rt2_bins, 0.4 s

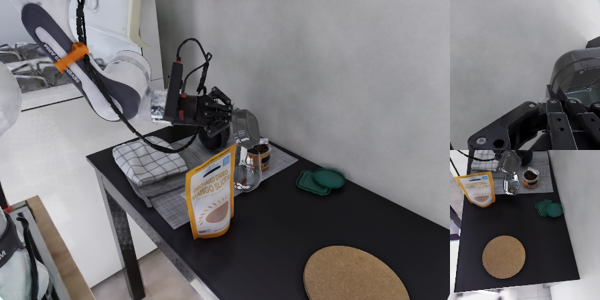R 561 20 194, 69 -72 -3, -53 -48 -69, 3. Camera 86 -450 509, 56 63 -53, 75 -66 1

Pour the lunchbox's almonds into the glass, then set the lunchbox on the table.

0 128 128 128 129 128 127 255
